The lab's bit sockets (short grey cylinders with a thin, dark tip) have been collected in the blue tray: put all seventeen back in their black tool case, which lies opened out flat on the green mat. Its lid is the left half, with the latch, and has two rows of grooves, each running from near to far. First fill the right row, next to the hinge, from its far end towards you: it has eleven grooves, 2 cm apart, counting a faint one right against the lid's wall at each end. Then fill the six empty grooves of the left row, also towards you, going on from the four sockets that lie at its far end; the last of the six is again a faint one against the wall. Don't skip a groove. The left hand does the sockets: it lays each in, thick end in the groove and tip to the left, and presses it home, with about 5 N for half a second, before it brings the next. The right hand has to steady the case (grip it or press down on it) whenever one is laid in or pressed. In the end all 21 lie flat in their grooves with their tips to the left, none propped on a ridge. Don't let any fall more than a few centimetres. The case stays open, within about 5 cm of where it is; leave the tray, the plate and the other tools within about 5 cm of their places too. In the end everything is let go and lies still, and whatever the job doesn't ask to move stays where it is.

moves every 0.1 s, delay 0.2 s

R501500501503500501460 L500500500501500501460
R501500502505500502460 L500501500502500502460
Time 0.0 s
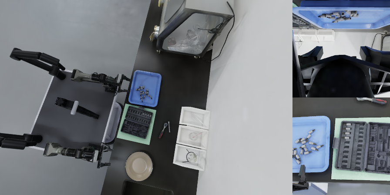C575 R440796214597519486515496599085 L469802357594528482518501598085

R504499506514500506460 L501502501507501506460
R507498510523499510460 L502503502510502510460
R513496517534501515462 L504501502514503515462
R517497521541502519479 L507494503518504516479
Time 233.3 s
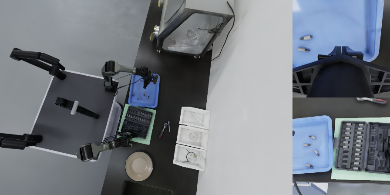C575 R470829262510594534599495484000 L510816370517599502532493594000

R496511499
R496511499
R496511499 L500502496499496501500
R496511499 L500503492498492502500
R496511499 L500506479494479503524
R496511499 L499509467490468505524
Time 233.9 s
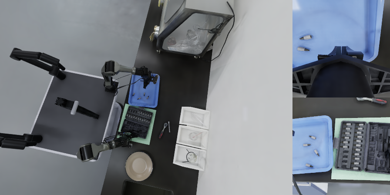C575 R470829262510594534599495484000 L510816370517599502528493596000

R496511499 L498509458487457506517
R496511499 L497507454486452506500
R496511499 L496508451486449508500
R496511499 L496511450487449510500
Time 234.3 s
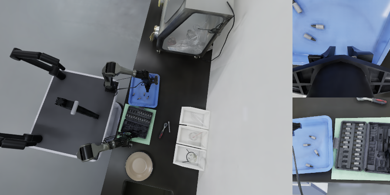C575 R470829262510594534599495484000 L511818361515599500494501600024

R496511499 L495519452489451513500
R496511499 L494524455491453515500
R496511499 L493522466494464513500
R496511499 L493516476496475510500
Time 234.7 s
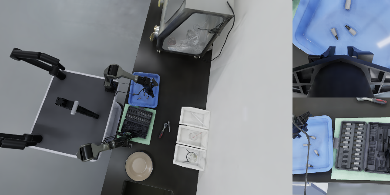C575 R470829262510594534599495484000 L511822344509599495436510576025

R496511499 L493509487498487507500
R496511499 L494504492499494505500
R496511499 L495503495499498505500
R496511499 L495502496499500504500
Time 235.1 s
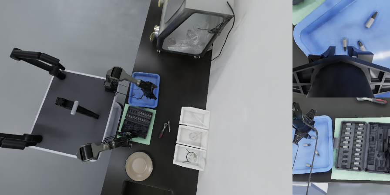C575 R470829262510594534599495484000 L511826340506600494421508560025

R496511499 L494503496500500504500
R496511499 L493502497500500505500
R496511499 L494502497500500504500
R496511499 L496501498
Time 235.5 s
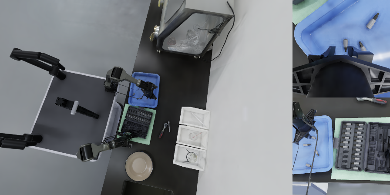C575 R470829262510594534599495484000 L511826339505600494420508559025

R496511499 L498501499
R496511499 L499500499
R496511499
R496511499
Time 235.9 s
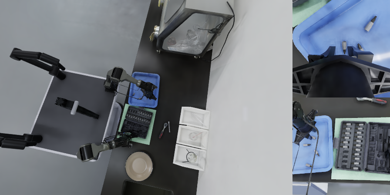C575 R470829262510594534599495484000 L510826339502600494420505559025

R496511499
R496511499
R496511499 L498508501500500502500
R496511499 L496515501501500504500
R496511499 L495518502501500505500
R496511499 L495518502501501505500
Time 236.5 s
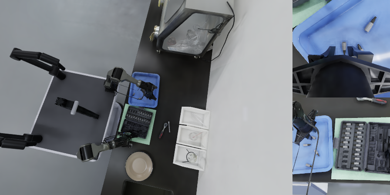C575 R470829262510594534599495484000 L509827338501600494419504559025

R496511499 L496514502501501504500
R496511499 L497510502501501503500
R496511499 L498506501
R496511499 L498506501
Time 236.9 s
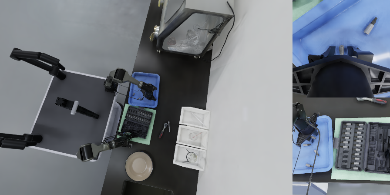C575 R470829262510594534599495484000 L508832339496600495419500559025

R496511499 L497506502501501502483
R496511499 L497506502501501501483
R496511499 L497506502501501502492
R496511499 L496506502
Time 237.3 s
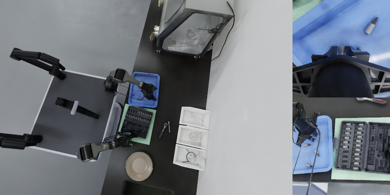C575 R470829262510594534599495484000 L508832338496600495419500559013

R496511499 L496505502
R496511499 L497505502
R496511499 L497505502
R496511499 L497505502
R496511499 L497505502
R496511499 L497505502
R496511499 L497495502
R496511499 L497485502
R496511499 L489469492499497497500
R496511499 L484452481497493490500
R496511499 L473456460497487489500
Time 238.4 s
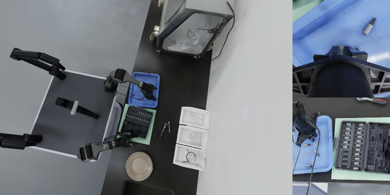C575 R470829262510594534599495484000 L507831338493600495419497559011

R496511499 L462469445496482492500
R496511499 L456490437497479497500
R496511499 L455502435498477500500
R496511499 L467510447499480500500
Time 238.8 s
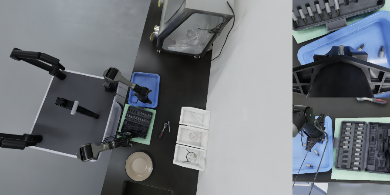C575 R470829262510594534599495484000 L493821322500600493411503546011

R496511499 L477514459501484501500
R496511499 L490512478501491500500
R496511499 L500505491500495499500
R496511499 L506498496499498497500
